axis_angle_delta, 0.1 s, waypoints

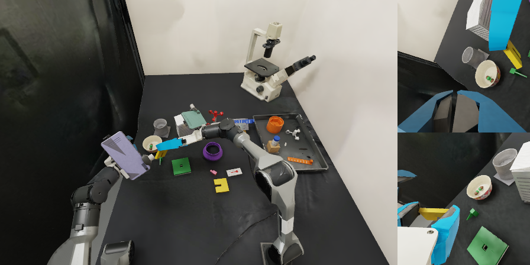R 396 160 176, 9 89 -45, 64 -40 -65, 68. L 338 254 255, 89 -12 -44, -45 -42 -79, 52. Camera -112 -6 858, 66 1 -75, 1 -100 -1

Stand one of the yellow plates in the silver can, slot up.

right position: 2.8 -2.6 2.1; rotation: 0.40 0.62 -0.68 17.5; gripper: 5.7
left position: 2.0 -0.8 -0.2; rotation: 0.29 -0.95 0.10 11.7; gripper: 5.3
